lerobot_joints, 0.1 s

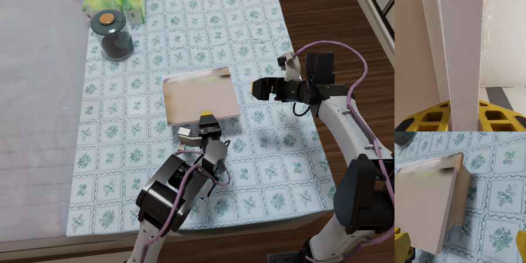R joints -5 104 83 -27 -32 4, 485 -186 181, 61 47 -63, 22 -87 -43, 94. L joints -39 126 51 72 -42 -91, 453 3 101, 100 5 -4, 4 -1 100, 14. Camera 15 55 874, 45 -2 -89, -10 -99 -2
{"right_j1.pos": -5.1, "right_j2.pos": 104.2, "right_j3.pos": 82.8, "right_j4.pos": -26.6, "right_j5.pos": -31.6, "right_j6.pos": 3.8, "right_grip.pos": 99, "left_j1.pos": -39.3, "left_j2.pos": 126.0, "left_j3.pos": 51.2, "left_j4.pos": 72.1, "left_j5.pos": -41.8, "left_j6.pos": -91.1, "left_grip.pos": 15}

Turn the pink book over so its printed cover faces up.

{"right_j1.pos": -5.1, "right_j2.pos": 104.2, "right_j3.pos": 82.8, "right_j4.pos": -26.6, "right_j5.pos": -31.6, "right_j6.pos": 3.8, "right_grip.pos": 100, "left_j1.pos": -38.8, "left_j2.pos": 122.2, "left_j3.pos": 51.1, "left_j4.pos": 74.0, "left_j5.pos": -41.8, "left_j6.pos": -90.3, "left_grip.pos": 0}
